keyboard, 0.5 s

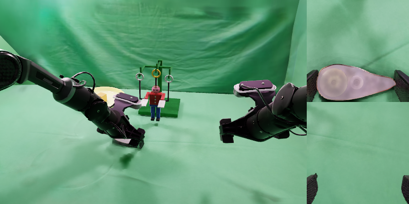R 219 382 559, -8 72 69, 99 0 12, 99. L -78 496 694, 28 85 44, 84 0 -54, 92. Camera 511, 0 47 88, 100 0 0

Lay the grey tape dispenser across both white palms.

L> d4 r40 s5 k1 q1 j1 x5
